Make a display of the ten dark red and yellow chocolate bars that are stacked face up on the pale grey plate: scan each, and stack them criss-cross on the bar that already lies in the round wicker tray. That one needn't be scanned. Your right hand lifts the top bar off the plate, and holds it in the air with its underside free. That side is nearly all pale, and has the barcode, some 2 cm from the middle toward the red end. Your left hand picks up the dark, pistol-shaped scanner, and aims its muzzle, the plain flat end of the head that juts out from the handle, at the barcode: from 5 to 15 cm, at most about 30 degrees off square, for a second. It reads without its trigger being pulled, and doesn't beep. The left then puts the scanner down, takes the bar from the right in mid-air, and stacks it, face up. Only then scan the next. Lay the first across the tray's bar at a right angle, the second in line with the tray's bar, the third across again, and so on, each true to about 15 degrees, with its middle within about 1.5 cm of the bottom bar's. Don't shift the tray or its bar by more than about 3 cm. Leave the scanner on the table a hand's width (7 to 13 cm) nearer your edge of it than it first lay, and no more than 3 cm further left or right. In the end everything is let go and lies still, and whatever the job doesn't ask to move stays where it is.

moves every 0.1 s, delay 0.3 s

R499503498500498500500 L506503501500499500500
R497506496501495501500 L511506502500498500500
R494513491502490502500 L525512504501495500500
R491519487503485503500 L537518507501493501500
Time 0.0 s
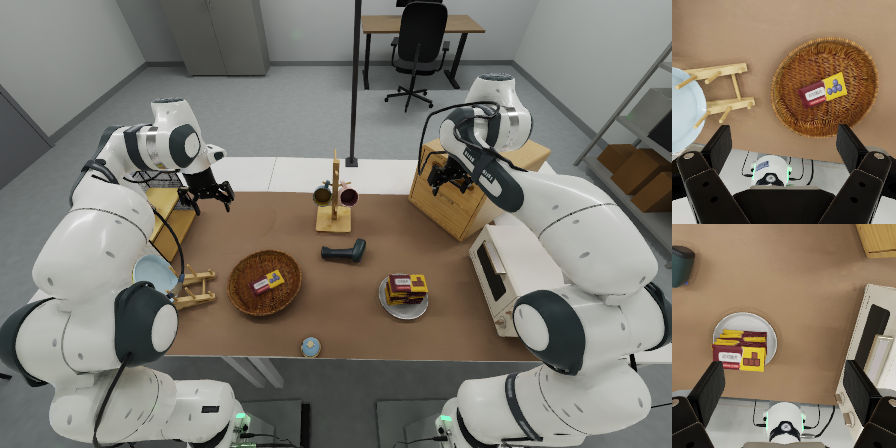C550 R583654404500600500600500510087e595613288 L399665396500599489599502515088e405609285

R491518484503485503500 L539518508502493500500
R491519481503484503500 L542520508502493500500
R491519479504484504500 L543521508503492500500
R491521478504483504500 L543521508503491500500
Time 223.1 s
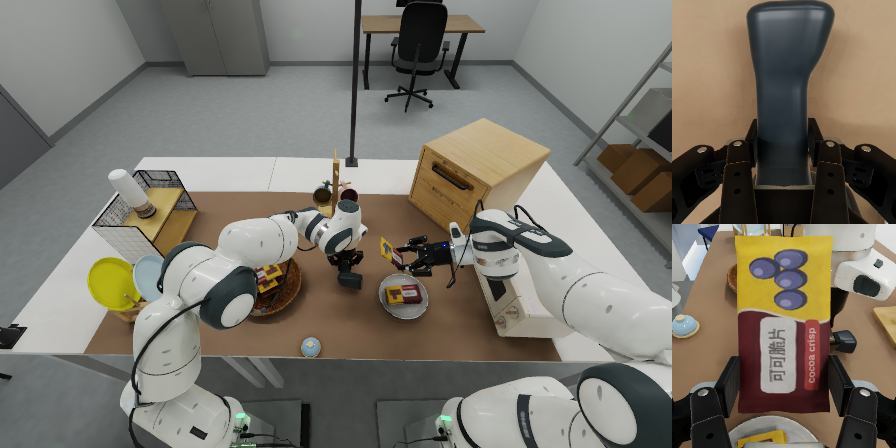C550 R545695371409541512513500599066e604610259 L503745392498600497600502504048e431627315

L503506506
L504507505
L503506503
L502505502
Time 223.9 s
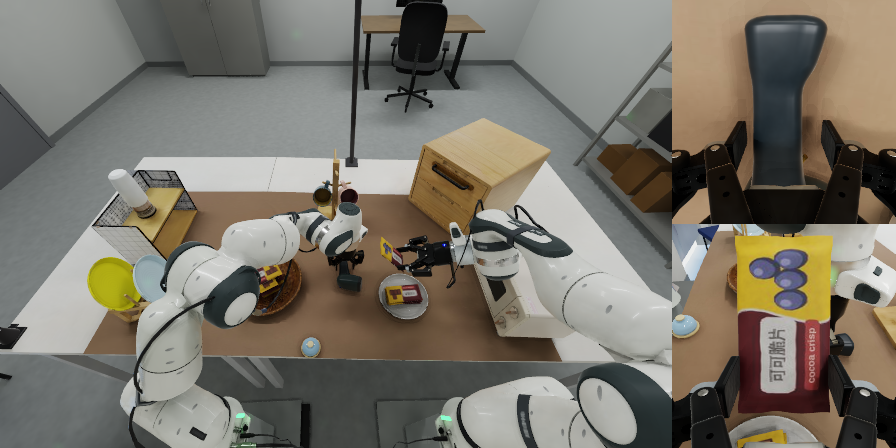C550 R545695371409541512513500599066e604610259 L504746394498600499600502506066e432628316

R498502500500499496490 L500483500499500500522
R498503500500498492490 L499469498499501500521
R497504501500498489490 L496457494499502501508
R497504501500499488490 L493452491498503501500
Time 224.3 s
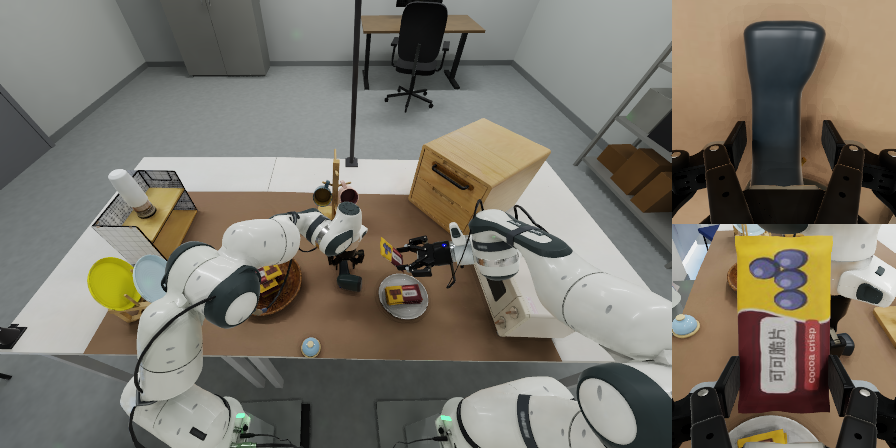C550 R545696371410541511513500599066e604610259 L505745395499600500600501506079e432628316

R497504501500498487490 L487449484498509500500
R497505500500498485490 L482449479498514499500
R498504501501498487490 L481459477497514499500
R497504501501498486490 L474463472497518498500
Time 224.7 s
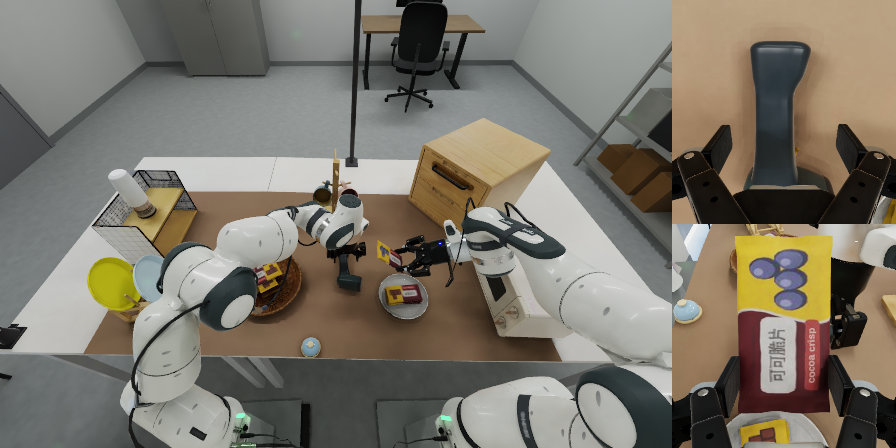C550 R543698371415552508510500600066e603610258 L505735397498600503600502505087e431625313

R497505501500498485490 L468465468497522498500
R498504501500499487490 L470472469497519498500
R497504501500499487490 L468470468498521498500
R498505501501498486490 L467467466499523498500
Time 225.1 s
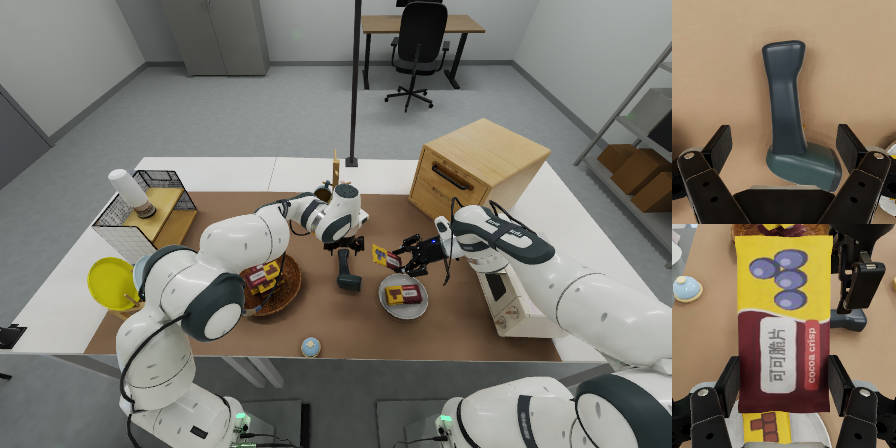C550 R543699370423564505506500600066e601610257 L501723395500600504599500490087e427620306

R498505501501498488490 L471473468498520498500
R497505502501498487490 L469470466499521498500
R497505502500498485490 L467469465499523498500
R498505502500498487490 L471475467498520499500
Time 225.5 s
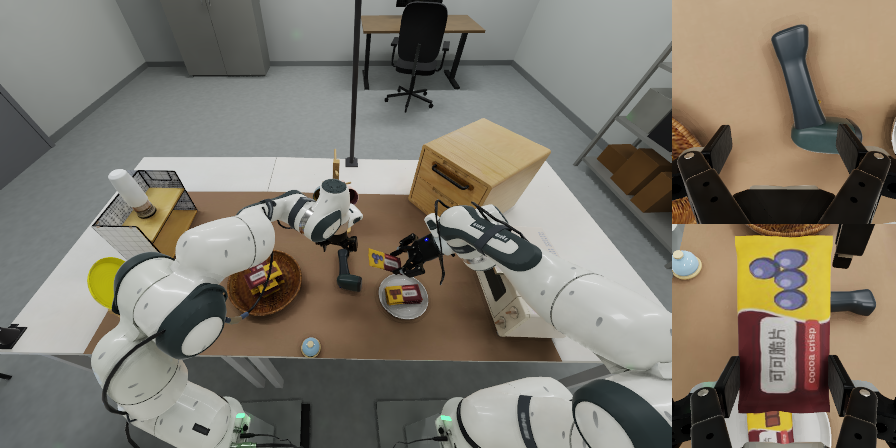C550 R542701369434575502503500600066e600610257 L494713391503600506595498469087e421614296

R496505503500498486490 L473475467499522498500
R495507504500497485490 L475476467499525498500
R489509505500497485490 L482482468499528497500
R481510506500498487490 L487488469499530497500
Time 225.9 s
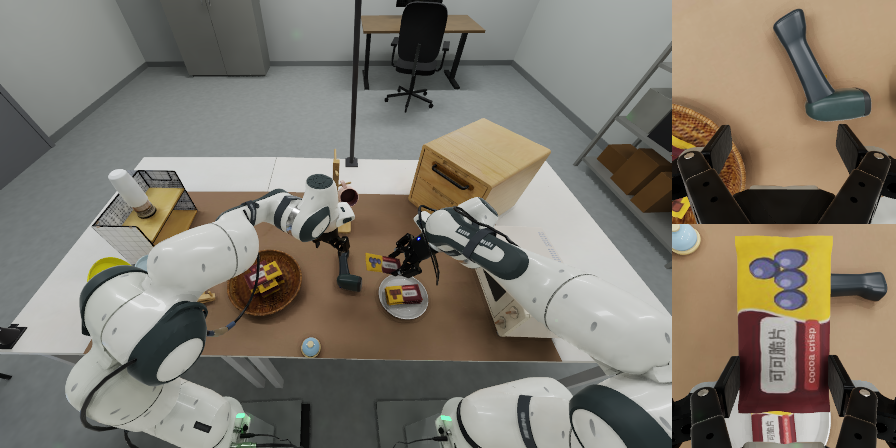C550 R541702368444583500501501600066e598610257 L488706388506600507589498454087e418611288

R469511507500499491490 L493494471500530497500
R460511508500499495490 L497497472500531497500
R453511508 L500499473500531497500
R450511509 L502499475500531496500
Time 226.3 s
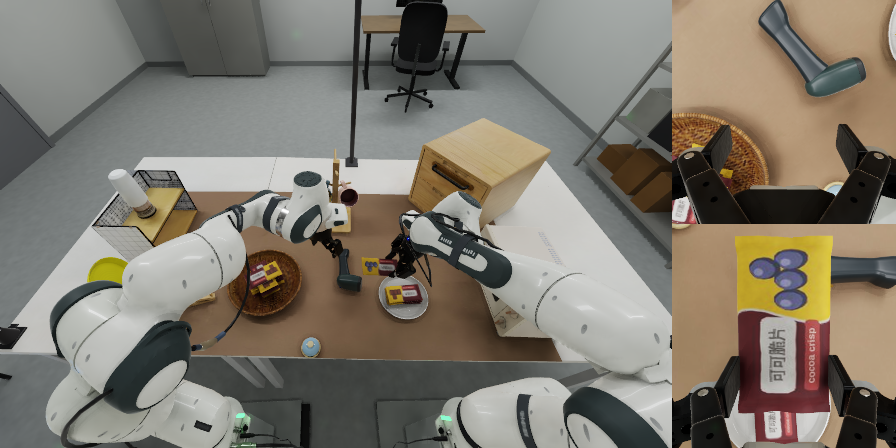C550 R537704368457590498498501600066e596610259 L486700383510599507573497432087e415609281

R448510509 L504499475501531496500
R446510508 L504499476501531496500
R449510508 L505498476501531495500
R451509507 L505498477501530495500
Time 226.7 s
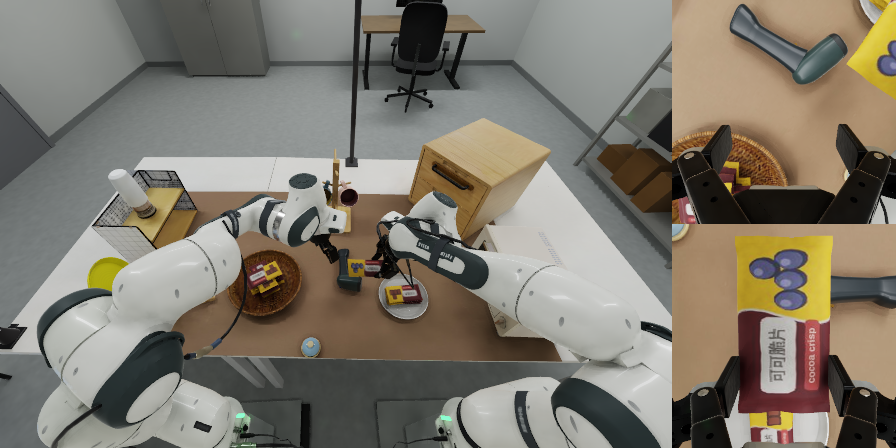C550 R525706369459591498498501600066e593610264 L487699379514599505550498414087e414608277

R466508507 L502499480501522496500
R474506507 L502502481501521496500
R480505506 L503504480500522496500
R486504505 L504511482500519496500
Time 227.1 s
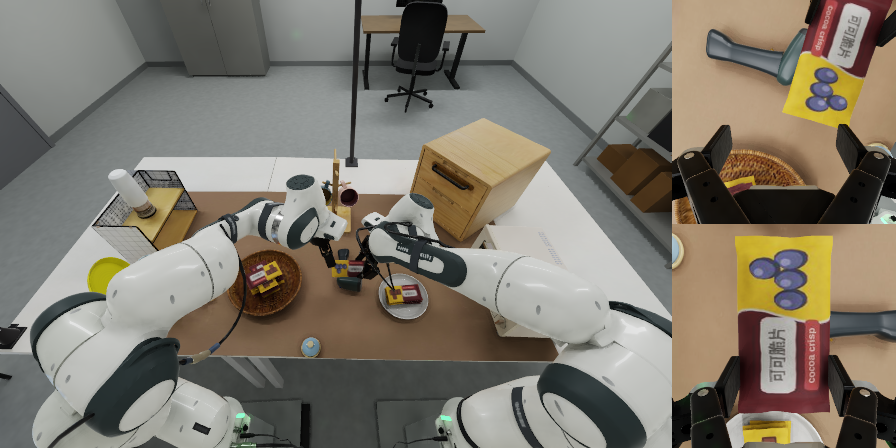C550 R511708369459591498498501600066e590610270 L489698376517598503525499403087e413608276

R489503504 L504516484500514497500
R492503504 L503517486500510497500
R493503504 L503518488499507498500
R493503503 L502517490499505498500
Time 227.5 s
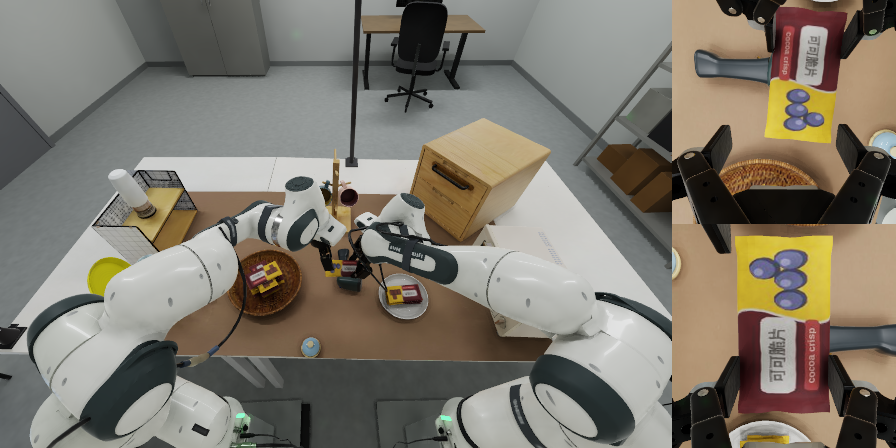C550 R508709370459591498498502600066e589610273 L491700374519598501509500400087e413608275

R494503503 L502516492499503498500
R495503502 L503516492499503498500
R497502502 L503515492498503498500
R499501502 L503515492498503498500
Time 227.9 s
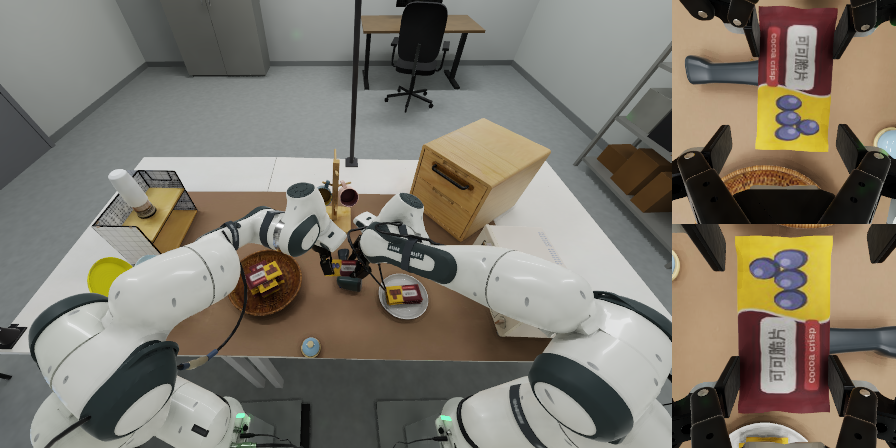C550 R507709371459591498498501600066e589610274 L491704373519598501506500400087e413608276

L503514492499503498500
L502511492499503498500
L502508492499503498500
L501506492499503498500
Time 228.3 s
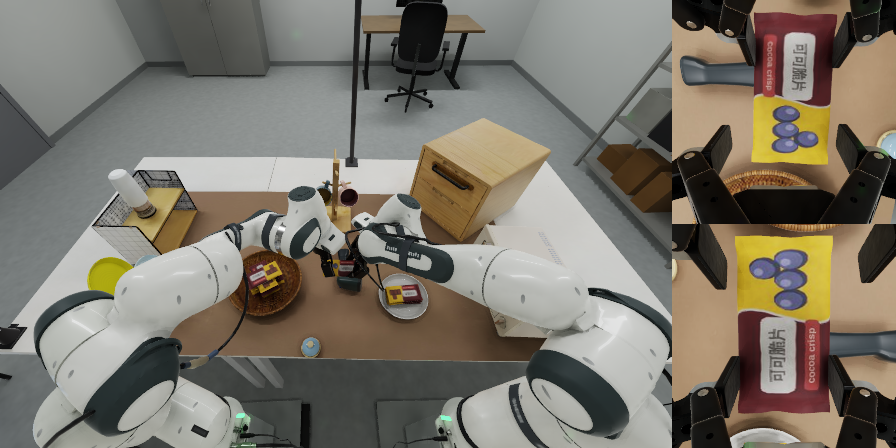C550 R506709371459591498498501600066e589611275 L492707373519598501506500400087e414608277

L501505492499503498500
L501505492499503498500
L501505492498503498500
L501504493499502498500
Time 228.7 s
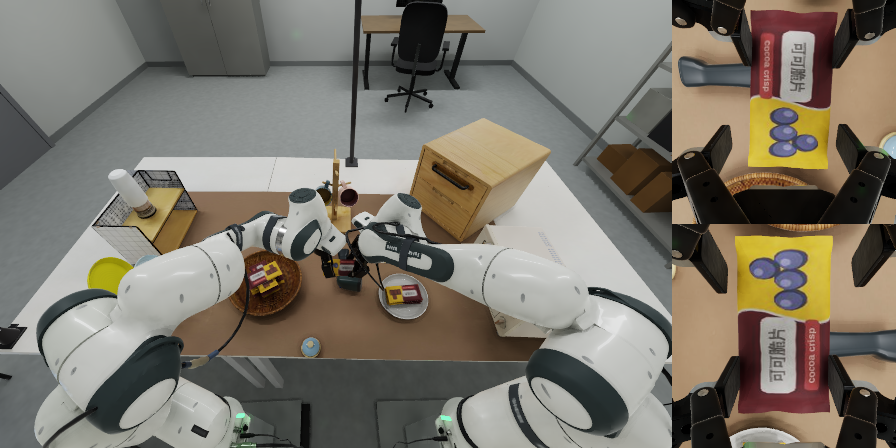C550 R507709372459591498498501600066e589611275 L492707373519598501505500400087e414608277

L500502495
L499500497
L499499498
L498497499
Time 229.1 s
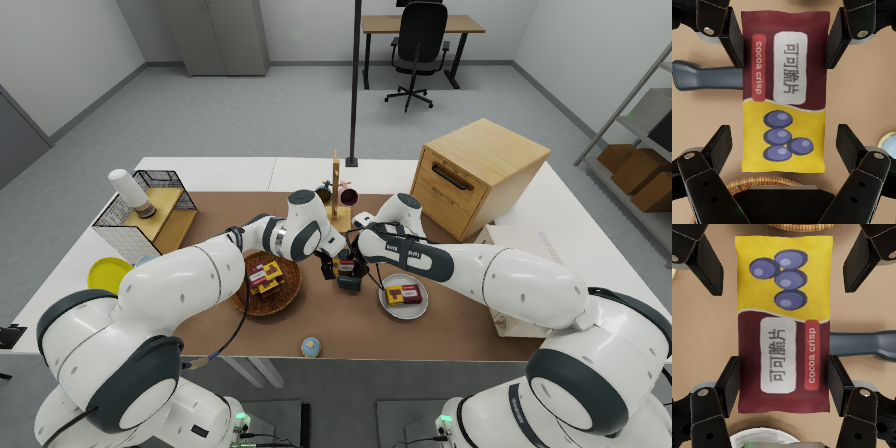C550 R507709371459591498498501600066e589611275 L493709371521598499503499400087e414608277

L498497499
L498498500
L498499500
hold
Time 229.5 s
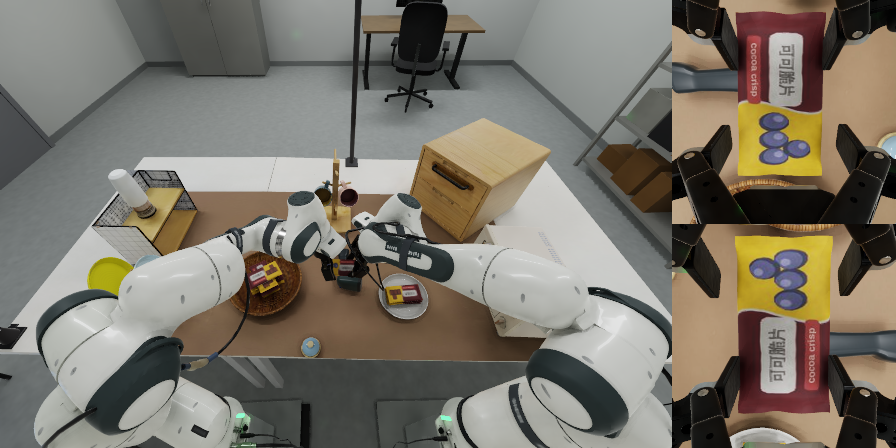C550 R507709371459591498498501600066e589611275 L493709371522598500503499400087e414608277

hold
hold
hold
hold
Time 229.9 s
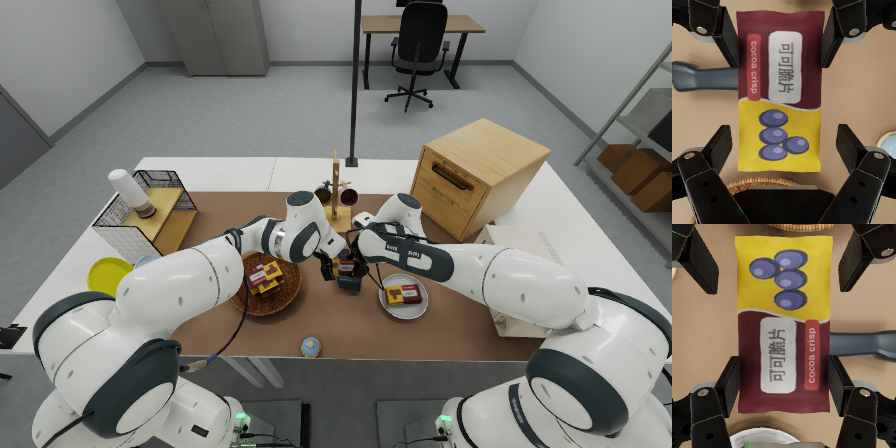C550 R507709371459591498498501600066e589611275 L492708371521598500503499400087e414608276

L500500500499500500460
L500500500499500500460
L500500500499500500460
L500501499499500500460
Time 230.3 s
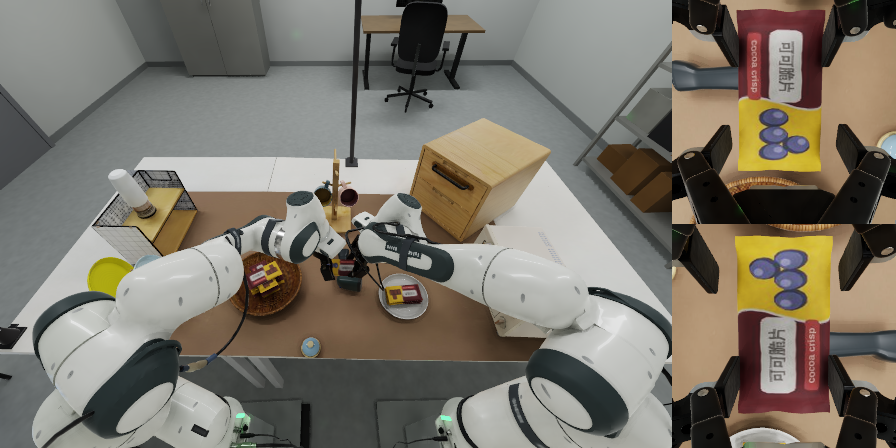C550 R507709371459591498498501600066e589611275 L492708371521598500503499400086e414608276

L501501498499500500460
L501501498499500500460
L501501498499500500460
hold
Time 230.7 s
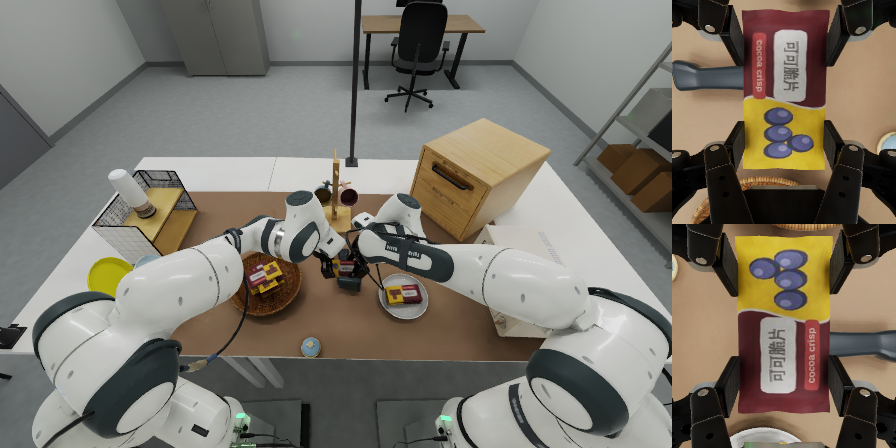C550 R507710371459591497498502600066e589611275 L492708371522598500503499400066e414608276

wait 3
R500499501501500500522
R500499501501500500522
R500499501501500500522
R500500500500500500515
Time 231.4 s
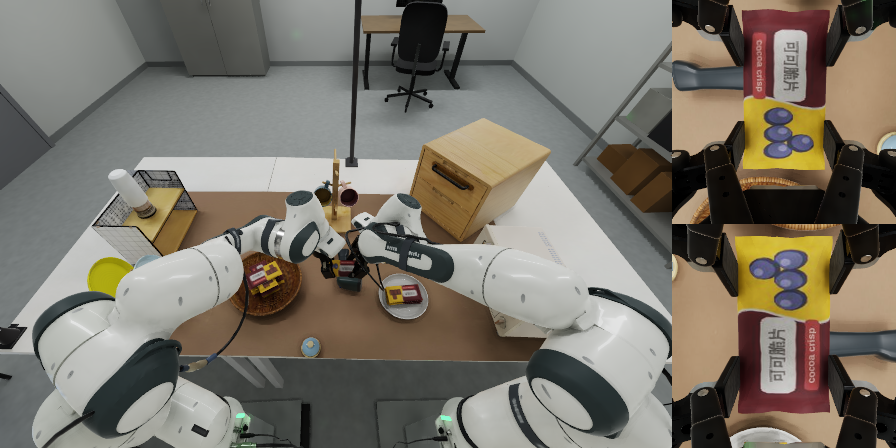C550 R507710371459591497498502600066e589611274 L492708371522598500503499400066e414608276

R499503499 L500499503
R499505498 L500498504
R499506498 L500498504
R499506498 L500498504
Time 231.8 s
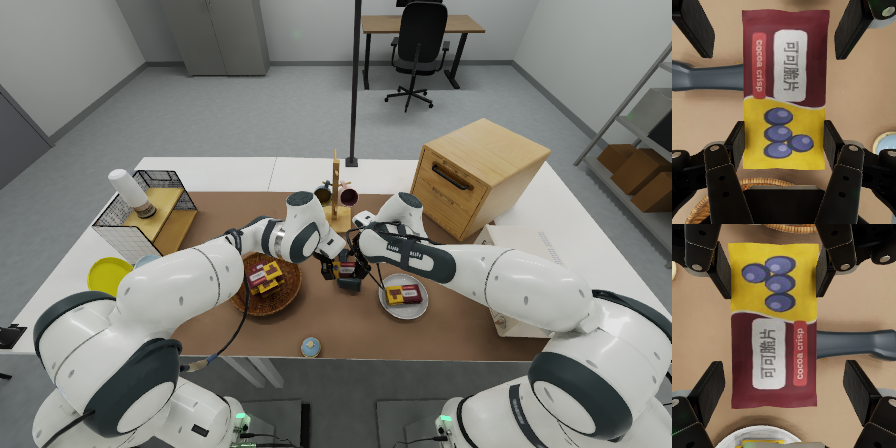C550 R507708372459591499498500600087e589610274 L492709370522598498503497400066e414608276

R499505499 L500498504
R498503500 L500498504
R498502500 L500498504
R498500500 L500498503
